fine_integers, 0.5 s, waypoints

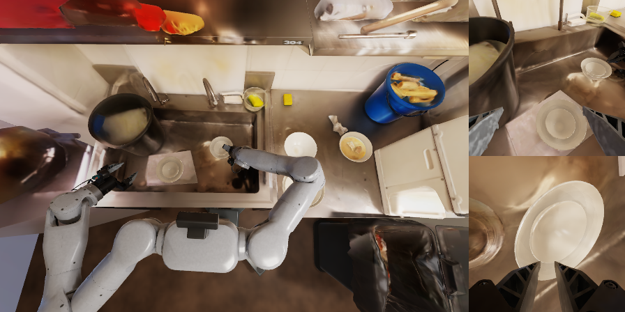R 461 -41 101, 46 39 -80, 23 82 53, 14. L 254 393 332, 74 -33 -58, -41 -91 0, 83. Camera 89 -96 1140, 30 2 -95, 6 -100 0
46078,-4135,10090,4853,26086,6892,1396,25390,39299,33159,25773,-5593,13224,8260

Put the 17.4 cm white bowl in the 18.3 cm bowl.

46502,-4673,19728,4875,26041,6934,1382,25390,39299,33159,25773,-5593,13224,8260
